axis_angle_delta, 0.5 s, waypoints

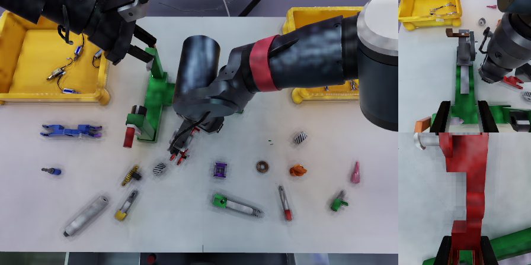R 347 2 37, 7 -3 -100, 52 86 1, 28. L 446 111 209, -8 -72 -69, -99 11 0, 29. Camera 143 3 602, 29 0 -96, 1 -100 0

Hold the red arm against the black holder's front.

right position: 0.3 0.0 -0.2; rotation: -0.65 -0.63 0.42 0.4; gripper: 0.0
left gripper: 2.9
